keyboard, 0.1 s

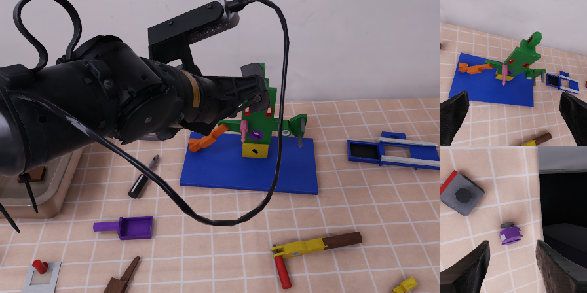R 533 468 410, 35 92 15, 94 -34 -10, 47. L -6 317 373, 33 66 67, 91 -40 -6, 100. Camera 543, -2 73 68, 100 3 0

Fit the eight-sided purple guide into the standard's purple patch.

-
